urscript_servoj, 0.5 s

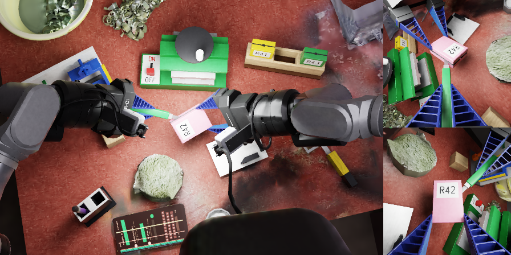R joints -74 -59 96 -98 58 -11 -17, 389 -25 102, 15 73 -67, 74 37 57, 54. L joints -42 49 -35 -82 -81 -64 18, 411 91 130, 1 -73 -69, -79 41 -45, 16. Camera 133 36 1120, 23 -3 -97, -12 -99 0
servoj([-1.2944, -1.0232, 1.6831, -1.7160, 1.0123, -0.1897, -0.2932]) # right
rq_move(122) # right
servoj([-0.7355, 0.8625, -0.6075, -1.4352, -1.4114, -1.1238, 0.3119]) # left
rq_move(217) # left

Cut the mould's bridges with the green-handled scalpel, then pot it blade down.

servoj([-1.2098, -1.0444, 1.6470, -1.7489, 0.9895, -0.1106, -0.2912]) # right
rq_move(222) # right
servoj([-0.7148, 0.8955, -0.5859, -1.4321, -1.3807, -1.1518, 0.3488]) # left
rq_move(255) # left
